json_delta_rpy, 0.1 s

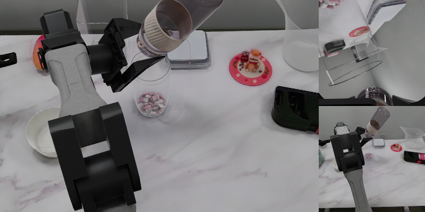R 481 -179 217, 17 -92 -35, 93 4 36, 66. Camera -71 8 813, 55 -20 -81, -34 -94 0

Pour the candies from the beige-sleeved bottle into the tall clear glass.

{"arm": {"position": {"x": -0.7, "y": -1.0, "z": 0.0}, "rotation": {"roll": 2.6, "pitch": -2.4, "yaw": -0.1}, "grip": 0.34}}
